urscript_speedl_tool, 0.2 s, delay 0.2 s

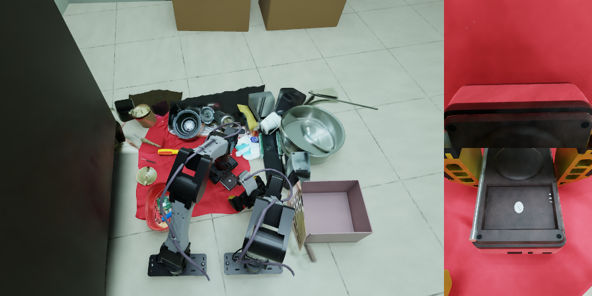R 60 963 423, -54 61 57, 73 1 68, 94. L -14 981 498, 0 100 -3, 73 2 69, 69. Camera 997, -1 84 54, 100 2 0

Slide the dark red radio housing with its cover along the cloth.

speedl(in_tool([0.000, 0.000, 0.000, 0.00, -0.02, 0.01]), a=5) # right
rq_move(0) # right
speedl(in_tool([0.000, 0.000, 0.000, 0.00, 0.00, 0.00]), a=5) # left
rq_move(98) # left
